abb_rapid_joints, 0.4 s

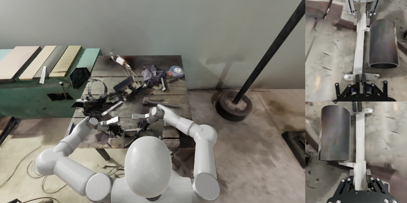R joints 81 12 -96 -62 45 27 51, 470 110 18, -7 56 -82, 99 13 1, 24. L joints -92 62 121 -77 -58 -6 -54, 449 260 12, 16 -69 -71, -97 -22 0, 4. Camera -87 -14 1081, 62 2 -79, 2 -100 -2
T_ROB_R: MoveAbsJ [81.2,12.1,-96.4,-62.4,45.3,26.6,51.3], vmax, fine, tool0;
T_ROB_R: g_MoveTo 23.9;
T_ROB_L: MoveAbsJ [-91.7,62.2,121.4,-76.7,-58.3,-5.6,-53.9], vmax, fine, tool0;
T_ROB_L: g_MoveTo 4.1;

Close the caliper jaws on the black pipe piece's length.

T_ROB_R: MoveAbsJ [80.8,10.5,-96.0,-61.4,45.7,26.8,51.0], vmax, fine, tool0;
T_ROB_R: g_MoveTo 0.0;
T_ROB_L: g_MoveTo 5.4;
